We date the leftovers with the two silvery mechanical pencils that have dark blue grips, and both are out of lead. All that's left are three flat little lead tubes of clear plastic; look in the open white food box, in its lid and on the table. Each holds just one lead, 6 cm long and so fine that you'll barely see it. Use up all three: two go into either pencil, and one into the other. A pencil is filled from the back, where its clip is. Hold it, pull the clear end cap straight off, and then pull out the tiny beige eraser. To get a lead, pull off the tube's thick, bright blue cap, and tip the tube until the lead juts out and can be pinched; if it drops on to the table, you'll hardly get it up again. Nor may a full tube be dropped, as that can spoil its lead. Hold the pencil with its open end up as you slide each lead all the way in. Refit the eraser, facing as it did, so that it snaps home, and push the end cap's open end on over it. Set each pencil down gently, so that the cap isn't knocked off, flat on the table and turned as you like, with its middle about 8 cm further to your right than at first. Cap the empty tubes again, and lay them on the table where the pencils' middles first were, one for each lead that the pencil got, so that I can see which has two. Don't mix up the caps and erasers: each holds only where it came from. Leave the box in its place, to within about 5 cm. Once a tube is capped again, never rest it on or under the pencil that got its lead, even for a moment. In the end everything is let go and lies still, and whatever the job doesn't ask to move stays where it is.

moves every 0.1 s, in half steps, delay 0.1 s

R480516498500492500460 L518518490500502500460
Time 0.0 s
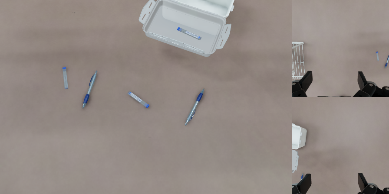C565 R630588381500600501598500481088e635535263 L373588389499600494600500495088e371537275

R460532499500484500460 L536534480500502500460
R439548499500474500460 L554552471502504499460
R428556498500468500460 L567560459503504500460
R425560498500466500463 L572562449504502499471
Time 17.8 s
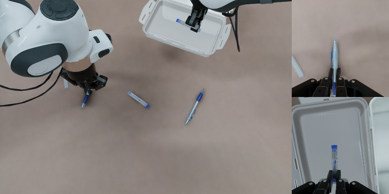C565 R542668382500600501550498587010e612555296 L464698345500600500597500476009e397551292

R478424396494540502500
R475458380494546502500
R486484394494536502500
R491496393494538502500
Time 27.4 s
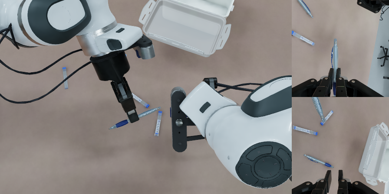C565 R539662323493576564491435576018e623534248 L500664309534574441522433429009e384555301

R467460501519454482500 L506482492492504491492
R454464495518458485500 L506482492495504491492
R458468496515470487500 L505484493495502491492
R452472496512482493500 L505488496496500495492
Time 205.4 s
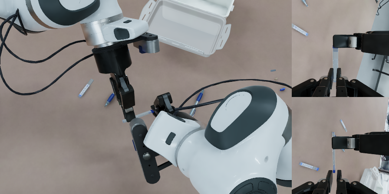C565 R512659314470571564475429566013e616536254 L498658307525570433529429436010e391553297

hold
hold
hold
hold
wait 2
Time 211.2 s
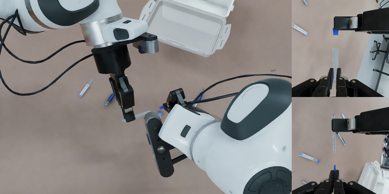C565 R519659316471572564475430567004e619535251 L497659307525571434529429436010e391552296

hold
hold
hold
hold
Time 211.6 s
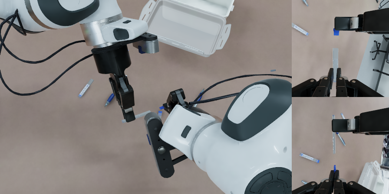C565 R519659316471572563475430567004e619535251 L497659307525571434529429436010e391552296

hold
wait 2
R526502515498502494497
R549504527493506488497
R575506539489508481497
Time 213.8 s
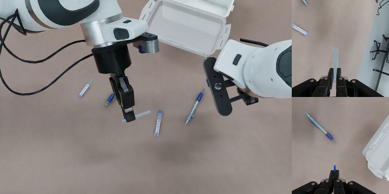C565 R564663337504590544469459586004e629533247 L497658307525570433529429436010e391552296

R583522506479504494497
R596528505475504495497
R578522502481504495497
R578524500477504498497
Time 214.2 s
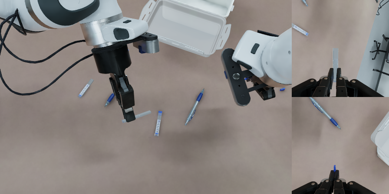C565 R576666340507593536471468590004e631533248 L497658307525570433529429436010e391552296

R580528496477504501497
R590532495473504502497
R574526495479502502497
R574528492477502504497
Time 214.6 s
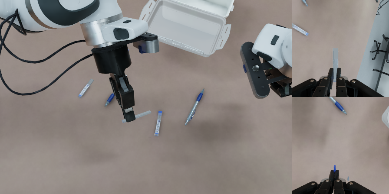C565 R588670341507596526475476594004e633533249 L497658307525570433529429436010e391552296

R575530489475502505497
R583534487472504508497
R566530489478502505497
R568534490475502505497
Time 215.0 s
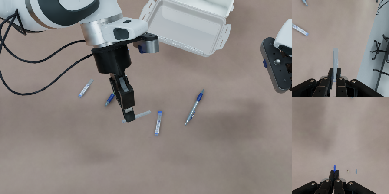C565 R599673341505598517478484596004e635533250 L497658307525570433529429436010e391552296

R568542490474502506497
R579548491471502506497
R559544495477502504497
R546562498481502503497
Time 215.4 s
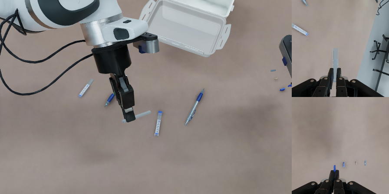C565 R610676340501600508481492598004e637533252 L497658307525570433529429436010e391552296

R530576501483500501497
R521574503486498502497
R515578508490498501497
R509572514493498498497
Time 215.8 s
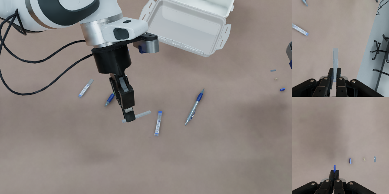C565 R615683338499600502482497598004e635534257 L497658307525570433529429436010e391552296

R504566515495498497497
R502558514496498498497
R502550514494498500497
R500546513494496500497
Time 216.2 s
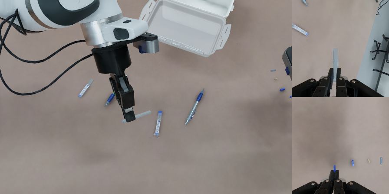C565 R615689338500600502483498598004e631535263 L497658307525570433529429436010e391552296

R499542514494496500497
R497538513
R497536513
R499534511
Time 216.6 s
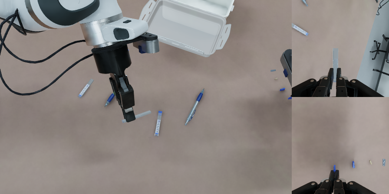C565 R616693338500600501482498598004e629536267 L497658307525570433529429436010e391552296

R499532511
R499530511
R502530512
R502530512
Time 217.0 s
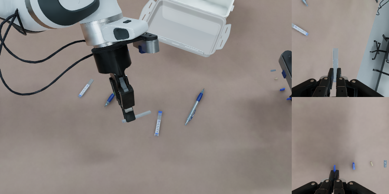C565 R615694338500600501482499598004e628537268 L497658307525570433529429436010e391552296

R502530512
R502528512
R502528512
R502526512
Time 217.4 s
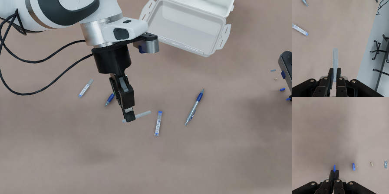C565 R615695338500600501482499598004e627537269 L497658307525570433529429436010e391552296

R502524509
R504524507
R505520506
R504514502
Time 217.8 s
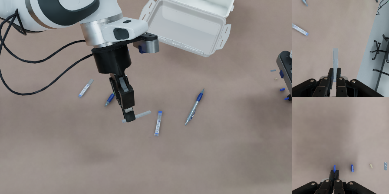C565 R615697339500600500481500598004e626538272 L497658307525570433529429436010e391552296

R503506500
hold
R500498494
R500498494
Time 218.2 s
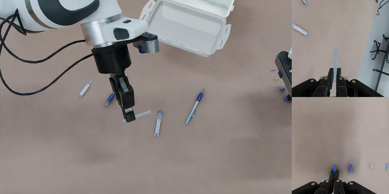C565 R616698340500600499481501598004e625539274 L497658307525570433529429436010e391552296

R500498494
R500498494
R500498494
R500498494
R500498494
R500498494
R500498494
R500498494
R500498494
R500498494
R500498494
R500496494
R499496493500500500514
R499496493500500500511
R498470494500500500521
R496440501503500500510
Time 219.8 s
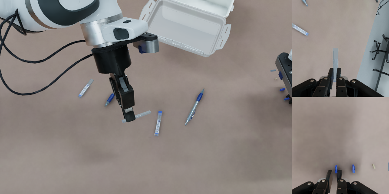C565 R616698339500600499481501598015e625539273 L497658307525570433529429436010e391552296

R464410504510498497514
R436390504517496496506
R413396500523496493505
R405410496523496493500
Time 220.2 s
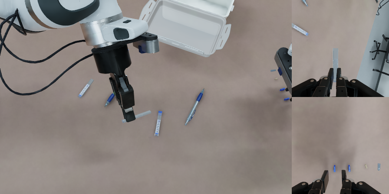C565 R611689340502600504479497598029e629536266 L497658307525570433529429436010e391552296

R407428495525496492500
R435450500518496493500
R439456505518496493500
R437454509519496492500
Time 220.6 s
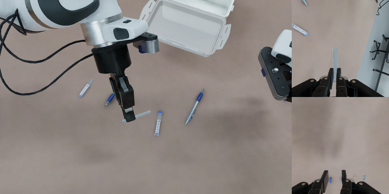C565 R597680338503599515476487596030e632534255 L497658307525570433529429436010e391552296

R425448511522496489500
R438452513519498492500
R433448517522496492500
R429444521524496491500
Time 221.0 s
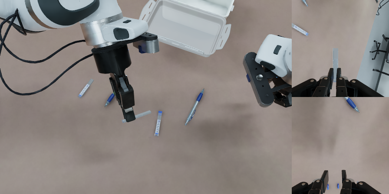C565 R588676336505597522472480594030e632533252 L497658307525570433529429436010e391552296

R419442521526494491500
R431450521522496492500
R427450519523492493500
R423452518526488494500
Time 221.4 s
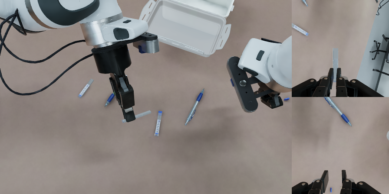C565 R577671336506595532468472590030e631533249 L497658307525570433529429436010e391552296

R411448515529486494500
R426456515525490495500
R421458512524486498500
R415460511528480500500
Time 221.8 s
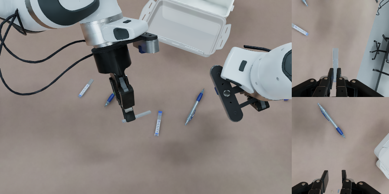C565 R567667334505591541460464585030e629533248 L497658307525570433529429436010e391552296

R414462510527478501500
R402468501529472504500
R392472496529466507500
R409480501522472508500
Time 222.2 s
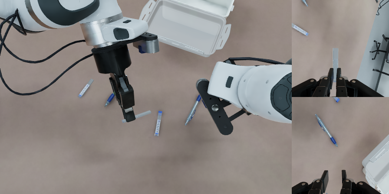C565 R557663332500585552450455574030e628533247 L497658307525570433529429436010e391552296

R405486496521468509500
R398490497521464509500
R412494501516472510500
R402498496515472508500
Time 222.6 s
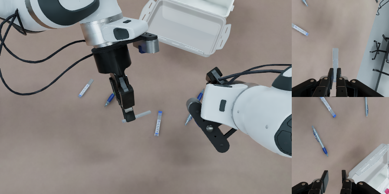C565 R547661329488579560439446558030e627534246 L497658307525570433529429436010e391552296

R393500494515470508500
R395500494513472510500
R388502487511478509500
R383500486506484508500
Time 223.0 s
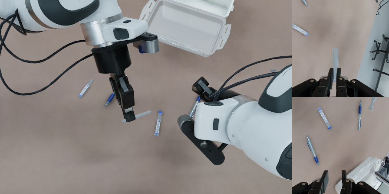C565 R538661325478574564433441545030e625534248 L497658307525570433529429436010e391552296

R379498487506488508500
R401498494505492506500
R409502498504496507500
R419502500501498507500
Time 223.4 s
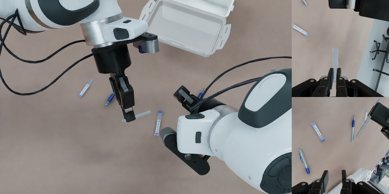C565 R527660321473572564430440539030e621535251 L497658307525570433529429436010e391552296

R422502500501500507500
R425502501500502506500
R430502501500504506500
R438502500500504506500
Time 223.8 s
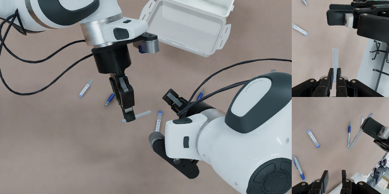C565 R521660320471571564430439537030e619535253 L497658307525570433529429436010e391552296

R442502502
R446502504
R447502503
R447502503
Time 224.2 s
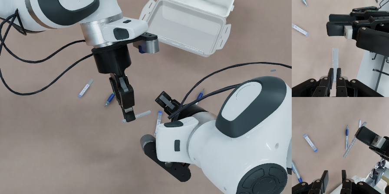C565 R518660318471571564431438537030e617536254 L497658307525570433529429436010e391552296

R451504504
R457504508
R461504509
R465504511
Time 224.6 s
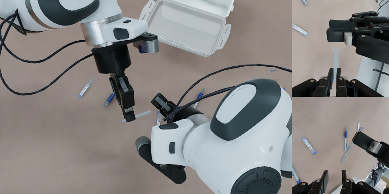C565 R516660317471571564431438537030e616536255 L497658307525570433529429436010e391552296

R465502511
R468502509
R477504507
R487504503
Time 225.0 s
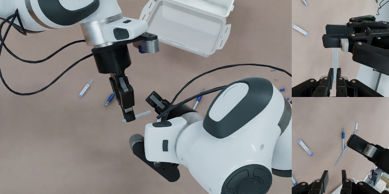C565 R512660318471571564432437538030e614537256 L497658307525570433529429436010e391552296

hold
hold
R506494500
R506494500
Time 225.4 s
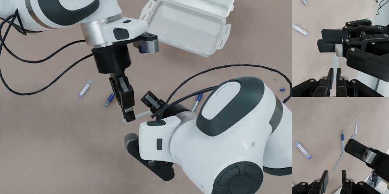C565 R510661319471571564432438539030e612538258 L497658307525570433529429436010e391552296

R506494500
R506494500
R506494500
R506494500
R506494500
R507494499
R506494498
R506494498
R506496498
R506498498
R506500498
hold
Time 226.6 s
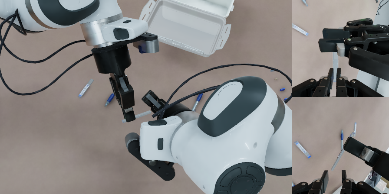C565 R511660319471571564432437538030e613537258 L497658307525570433529429436010e391552296

hold
hold
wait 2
L500496500498500507500
L500492500495500512500
